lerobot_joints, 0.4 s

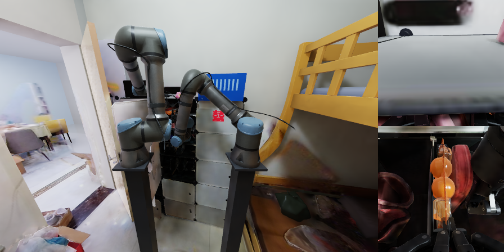R joints -23 -141 -116 81 48 -93, 526 131 174, 90 43 7, -6 -3 100, 3. L joints -78 -97 -116 -159 -67 -175, 635 196 231, 96 -21 -17, -21 -98 0, 46. Camera -562 6 387, 95 0 -30, 0 -100 0
{"right_j1.pos": -22.8, "right_j2.pos": -141.0, "right_j3.pos": -116.3, "right_j4.pos": 81.3, "right_j5.pos": 47.6, "right_j6.pos": -92.9, "right_grip.pos": 3, "left_j1.pos": -77.9, "left_j2.pos": -97.4, "left_j3.pos": -116.5, "left_j4.pos": -158.5, "left_j5.pos": -67.3, "left_j6.pos": -175.4, "left_grip.pos": 53}

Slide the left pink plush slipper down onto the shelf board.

{"right_j1.pos": -22.8, "right_j2.pos": -141.0, "right_j3.pos": -116.3, "right_j4.pos": 81.3, "right_j5.pos": 47.6, "right_j6.pos": -92.9, "right_grip.pos": 0, "left_j1.pos": -77.9, "left_j2.pos": -97.4, "left_j3.pos": -116.5, "left_j4.pos": -158.4, "left_j5.pos": -67.4, "left_j6.pos": -175.1, "left_grip.pos": 18}
